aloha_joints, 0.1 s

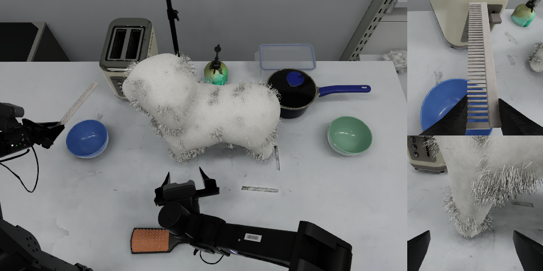R joints 70 106 61 13 57 24, 296 62 97, 93 14 -33, 16 -99 3, 86. L joints 35 99 87 -54 53 39, 397 401 195, 64 -52 -56, -43 -85 31, 26. Camera 19 -19 895, 45 3 -89, 1 -100 -3
[0.617, 1.723, 1.516, -0.936, 0.925, 0.682, 0.30, 1.214, 1.853, 1.072, 0.228, 0.997, 0.415, 0.98]

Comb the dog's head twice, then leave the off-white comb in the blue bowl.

[0.686, 1.855, 1.577, -1.116, 0.963, 1.191, 0.00, 1.215, 1.852, 1.070, 0.237, 0.982, 0.415, 0.98]
